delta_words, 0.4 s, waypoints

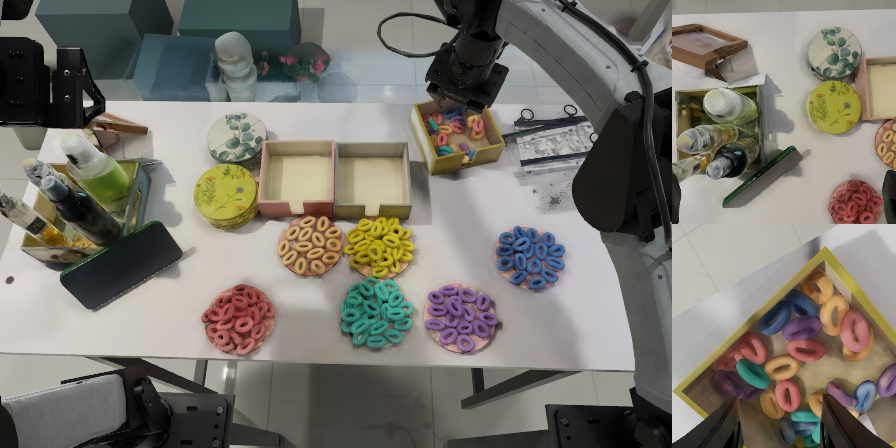R 174 599 495, 2 99 16, 88 6 -47, 40. L -291 354 305, 2 87 49, 100 0 -4, 98. Camera 679, -2 90 43, 100 2 0

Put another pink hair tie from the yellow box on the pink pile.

R right 8 down 16 away 4 tipnear 1 ccw 1 tipright 1 open 1 L right 0
